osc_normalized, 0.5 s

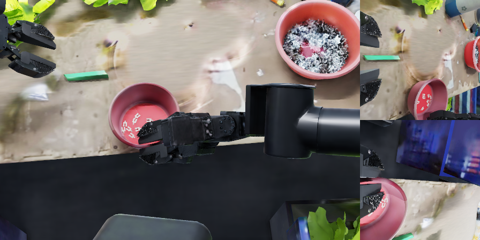R 371 13 70, 14 73 -67, 96 5 26, 10. L 573 195 113, 0 -72 -70, -100 0 0, 37. Camera -6 -25 1115, 38 -3 -93, -9 -100 0

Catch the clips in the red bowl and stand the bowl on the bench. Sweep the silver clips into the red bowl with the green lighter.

[0.166, -0.028, -0.053, -0.001, 0.000, -0.027, 1.00, 0.000, -0.001, 0.000, 0.000, 0.001, 0.001, 0.09]
